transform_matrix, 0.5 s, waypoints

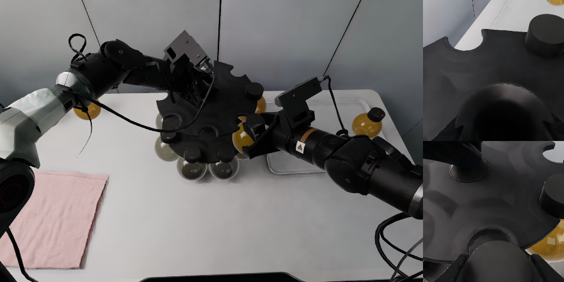R 335 -97 243, 72 45 -52, 53 -85 0, 40. L 439 3 251, 36 -73 -58, -89 -45 2, 38. Camera 1 16 687, 55 -3 -84, -3 -100 2
right matrix: 0.446 0.531 0.721 0.335 0.275 -0.847 0.455 -0.097 0.852 -0.005 -0.523 0.243; gripper: 0.040
left matrix: 0.276 -0.891 0.361 0.439 -0.513 -0.454 -0.728 0.003 0.813 0.016 -0.582 0.251; gripper: 0.038

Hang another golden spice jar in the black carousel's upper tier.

right matrix: 0.433 0.540 0.722 0.353 0.266 -0.842 0.470 -0.080 0.861 -0.012 -0.508 0.243; gripper: 0.035
left matrix: 0.278 -0.891 0.360 0.439 -0.513 -0.454 -0.728 0.003 0.812 0.018 -0.583 0.251; gripper: 0.036
